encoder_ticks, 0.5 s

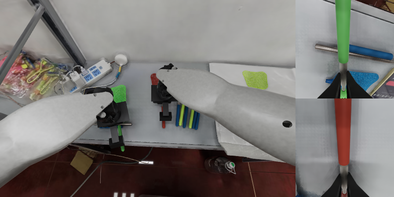R joints -56 -2 89 46 55 34 54, 639 117 13, 14 1 -99, -5 100 0, 8. L joints 50 56 -85 -93 -49 -23 56, 531 292 56, 14 5 -99, -30 96 0, 8. Torso joints -248. Base. Head 0 58. Camera 373 154 572, 43 5 -90, 6 -100 -2
1408,2023,3066,2576,2673,2441,2662,8,2621,2685,1081,992,1496,1791,2690,8,-248,0,0,2048,2048,2703

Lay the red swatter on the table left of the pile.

1408,2021,3067,2590,2667,2444,2670,0,2621,2685,1081,992,1496,1791,2690,0,-248,0,0,2048,2048,2703
